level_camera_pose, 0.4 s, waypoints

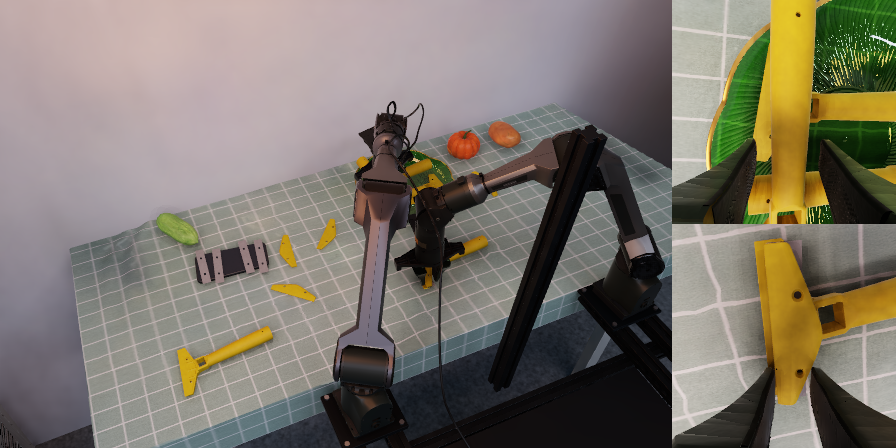R 194 990 822, 9 99 6, 97 -10 23, 23. L 106 955 1083, -2 96 29, 89 -11 45, 42. Camera 1016, 0 71 70, 100 0 0
R549747455509599506597490523023 L526739521498596529589489545042

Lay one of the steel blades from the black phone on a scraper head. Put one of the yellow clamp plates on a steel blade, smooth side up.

R548748455507600506597492523036 L527740521497596529589490544028
